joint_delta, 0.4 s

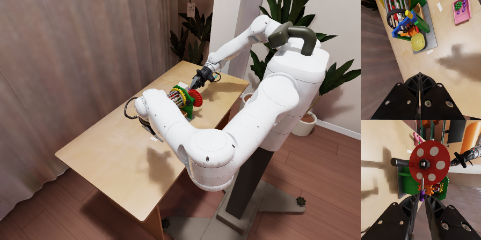R joints 3 -45 -54 -70 -34 -40 -46, 479 -130 140, 15 90 -40, 7 39 92, 10. L joints -17 -6 27 -112 1 0 -46, 451 294 207, 49 -26 -83, -75 35 -55, 0. Camera -54 745 856, 41 -59 -69, -82 -57 0

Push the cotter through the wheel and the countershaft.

R483474510514507507497490
